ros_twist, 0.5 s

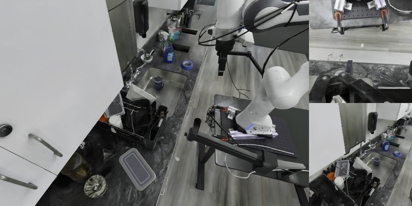R 300 9 595, -21 4 -98, 8 100 3, 87. Camera 479 675 1067, 15 -62 -77, -97 -24 0

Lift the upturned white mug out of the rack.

twist: {linear: {x: 0.097, y: 0.019, z: -0.017}, angular: {x: 0.03, y: -0.19, z: 0.18}}
gripper: {position: 0.087}
